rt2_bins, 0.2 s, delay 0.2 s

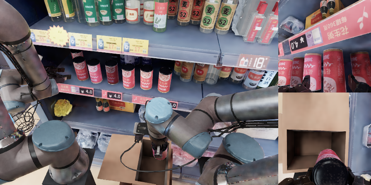R 96 -59 -306, 23 -9 -97, 97 -7 24, 65. L 434 440 -212, 66 -67 -34, 71 70 0, 78. Camera -328 -6 373, 74 6 -67, 8 -100 0

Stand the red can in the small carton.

0 128 128 128 128 128 128 184 130 129 127 128 128 128 29
